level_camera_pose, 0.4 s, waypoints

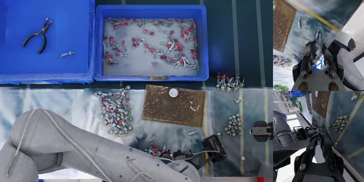R 330 786 11, -87 49 0, 49 87 -1, 10. L 148 857 -83, 22 97 12, 48 0 -88, 17. Camera 898, 0 99 16, 100 0 0
R583696253413549500549587499010 L537714229522597512548500412017

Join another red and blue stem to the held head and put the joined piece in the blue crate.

R583696253413549500549587499000 L538721229522597512547500412016
